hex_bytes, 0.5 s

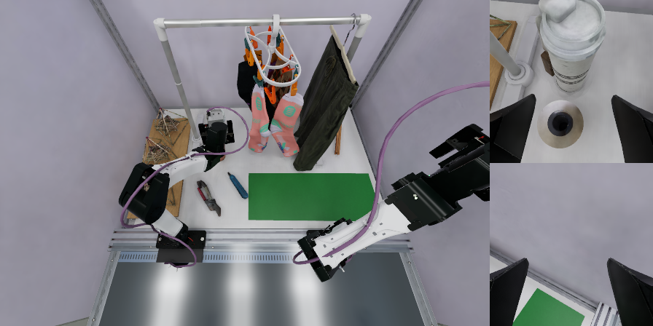R 522 403 227, 88 6 47, 47 0 -88, 86. L -145 696 558, -13 33 94, 99 2 13, 85. Camera 865, -3 87 49, 100 3 0

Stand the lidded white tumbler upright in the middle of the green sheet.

8008008008008008000007757FAAB38A27FC82D000
